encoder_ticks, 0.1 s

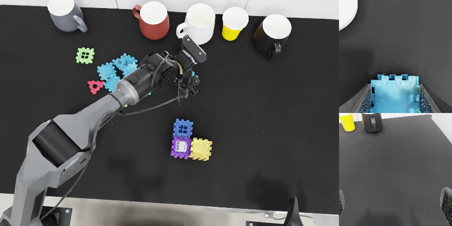R joints -4 -2 -30 -6 64 6, 97 -330 201, 89 -13 -44, -15 -99 -2, 100. L joints -40 130 -108 -1 43 10, 441 -56 41, 37 -34 -86, -74 -67 -5, 49. Camera 98 -28 798, 28 2 -96, 8 -100 0
2007,2024,1705,1978,2781,2122,100,1588,3526,814,2042,2532,2164,49

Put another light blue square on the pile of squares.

2007,2024,1705,1978,2781,2122,100,1589,3527,824,2042,2515,2163,41
